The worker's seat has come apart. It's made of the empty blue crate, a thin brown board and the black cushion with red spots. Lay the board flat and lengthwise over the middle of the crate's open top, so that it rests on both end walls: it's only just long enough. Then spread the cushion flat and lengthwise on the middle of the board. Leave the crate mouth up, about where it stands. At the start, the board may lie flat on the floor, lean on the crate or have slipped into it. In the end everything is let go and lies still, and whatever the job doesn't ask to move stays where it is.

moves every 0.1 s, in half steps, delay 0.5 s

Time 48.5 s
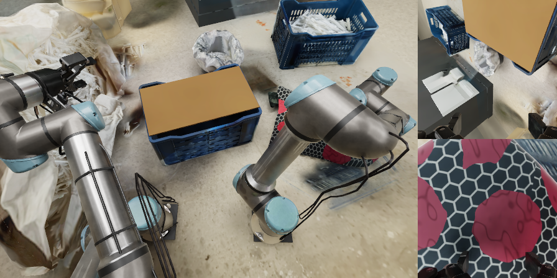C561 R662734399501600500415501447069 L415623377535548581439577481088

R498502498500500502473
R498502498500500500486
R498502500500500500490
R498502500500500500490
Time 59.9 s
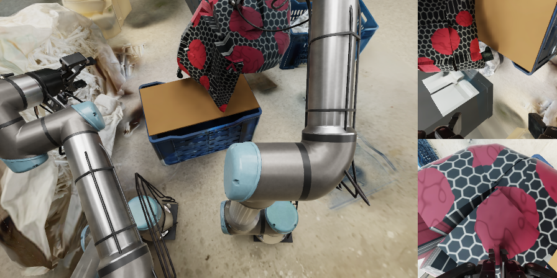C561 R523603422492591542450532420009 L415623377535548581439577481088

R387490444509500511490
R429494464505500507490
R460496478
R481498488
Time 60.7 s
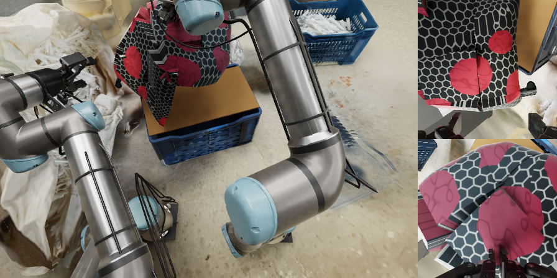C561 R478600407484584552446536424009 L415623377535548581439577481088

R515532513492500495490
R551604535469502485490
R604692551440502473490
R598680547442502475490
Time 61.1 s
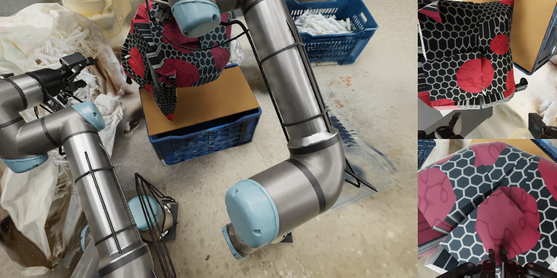C561 R477600406484584552445536424009 L415623377535548581439577481088

R635724540422500473490
R647726523416500478490
R619678513431500486490
R602648501441502491490
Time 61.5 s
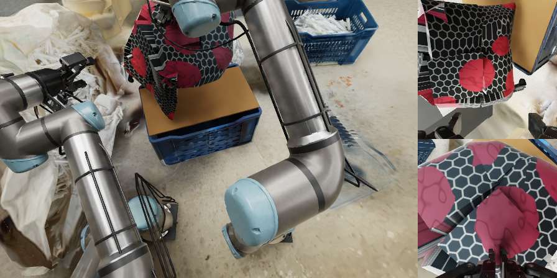C561 R479604407486586549446535423009 L415623377535548581439577481088

R569592496460502494490
R543556496476502498490
R522532496486500499490
R512516499492500499490
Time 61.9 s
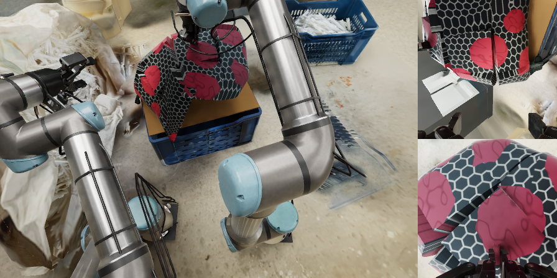C561 R493630413497598522448517416009 L415623377535548581439577481088

R506508499
R504506498
hold
hold
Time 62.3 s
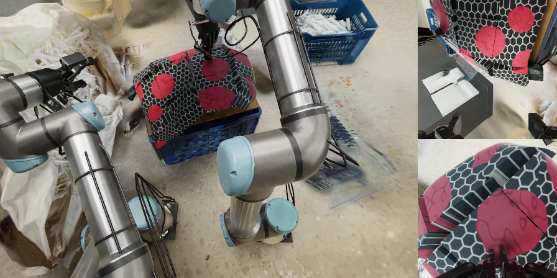C561 R503643413500600503448502415009 L415623377535548581439577481088

hold
hold
hold
R500510502
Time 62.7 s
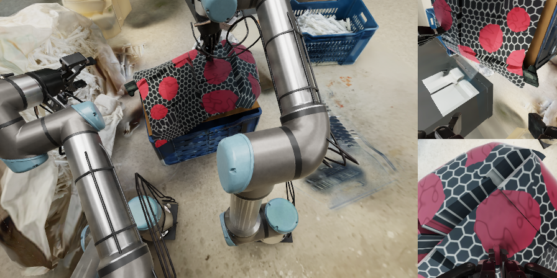C561 R504645413500600500448500415009 L415623377535548581439577481088

R502522502
R502534502
R502530500
R504532500
R504536500
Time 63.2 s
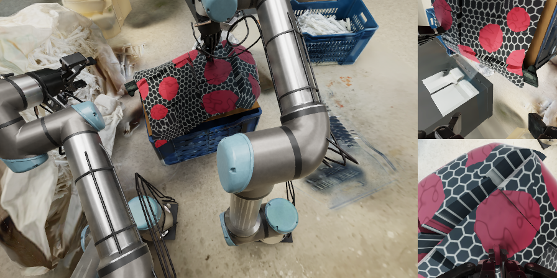C561 R504645413500600500448500414009 L415623377535548581439577481088

R504540500
R504532500
R504534500
R504536500
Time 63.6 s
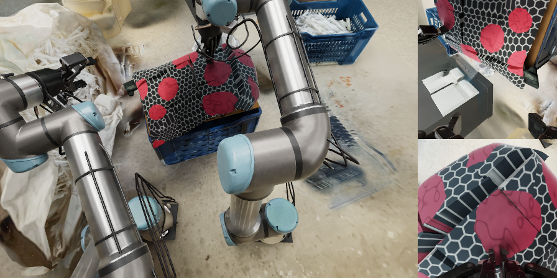C561 R504648413500600500448500414009 L415623377535548581439577481088

R506542501
R504534500
R504536500
R504536500
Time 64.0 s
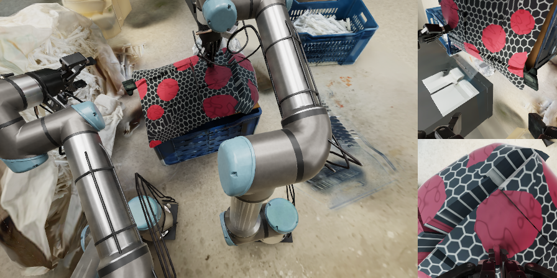C561 R505653413500600500448500414009 L415623377535548581439577481088

R506540501
R506540501
R506538501
R504528500
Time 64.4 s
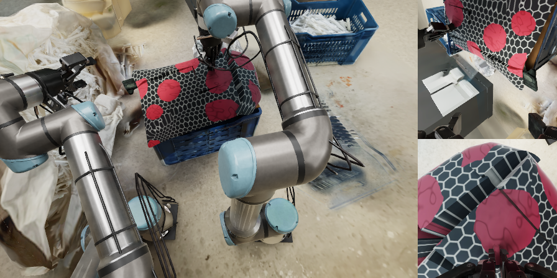C561 R505657413500600500448500414009 L415623377535548581439577481088

R502518500
R502510500500500500537
R502506500500500500537
R502502500500500500537
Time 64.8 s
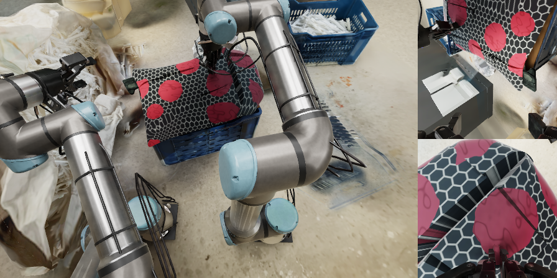C561 R506662413500600500448500414009 L415623377535548581439577481088

R500500498500500500537
R502462496500500500530
R505424494500500500515
R518392474
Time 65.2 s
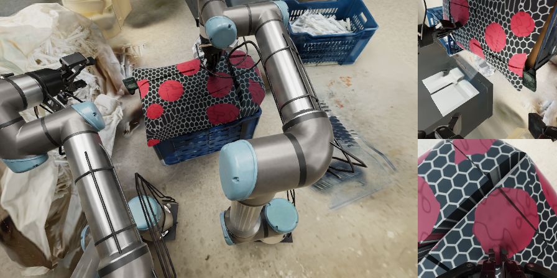C561 R506664413500600500448500414009 L415623377535548581439577481088

R532372455
R550366432
R562362415
R559378419
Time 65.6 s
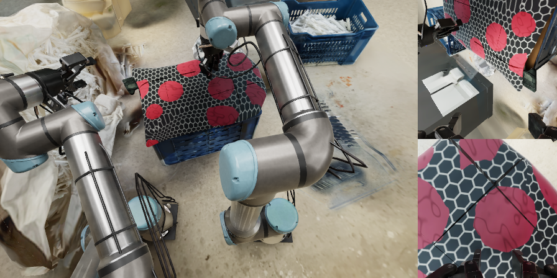C561 R506664413500600500448500414045 L415623377535548581439577481088

R553396426
R537428447
R523454466
R514474481
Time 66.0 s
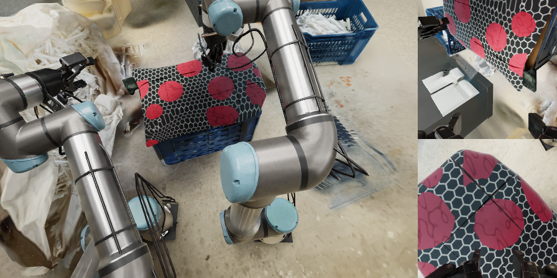C561 R509650409500600500448500414046 L415623377535548581439577481088

R507486491
R502492496
R500496498
hold
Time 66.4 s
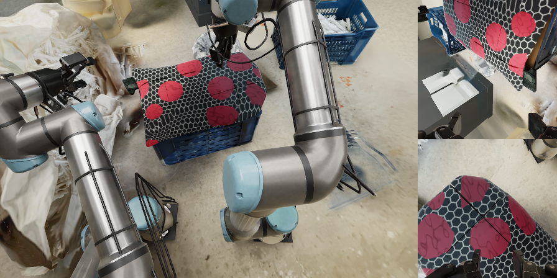C561 R516637400500600500448500414046 L415623377535548581439577481088

hold
hold
hold
hold
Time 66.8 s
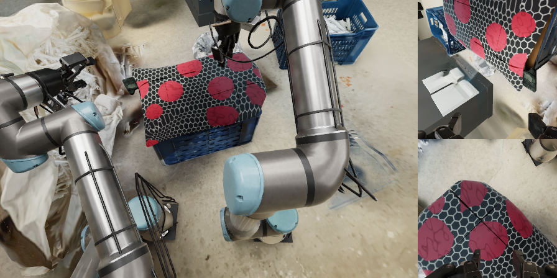C561 R517635398500600500448500414046 L415623377535548581439577481088

hold
hold
hold
hold
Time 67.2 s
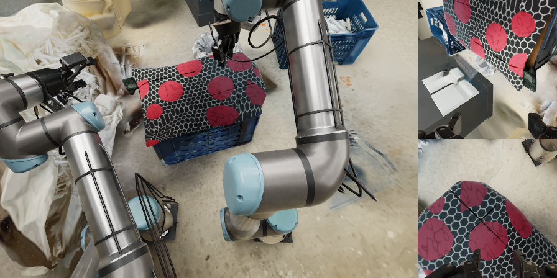C561 R517635398500600500448500414046 L415623377535548581439577481088

hold
hold
hold
hold
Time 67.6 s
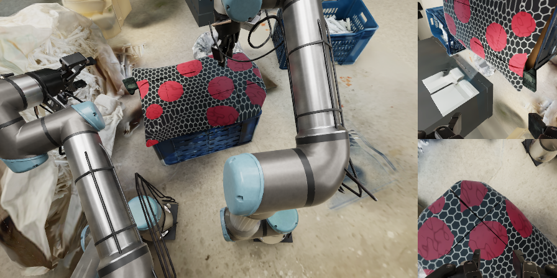C561 R517635398500600500448500414046 L415623377535548581439577481088

hold
hold
hold
hold
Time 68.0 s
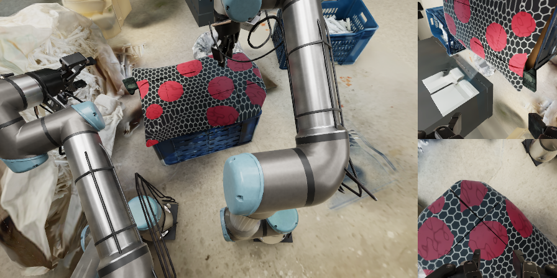C561 R517635398500600500448500414046 L415623377535548581439577481088

done
